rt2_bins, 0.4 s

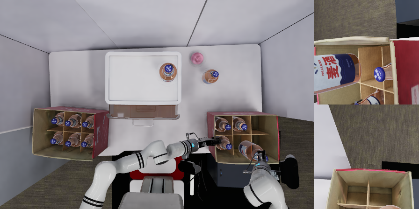R 245 -437 441, 4 -39 -92, -99 -11 0, 27. L 289 -288 259, 5 -77 -64, -3 64 -77, 19. Camera 483 -62 1400, -2 3 -100, -2 -100 -3

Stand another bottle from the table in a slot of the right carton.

0 128 128 109 128 128 128 255 128 128 128 128 128 128 255
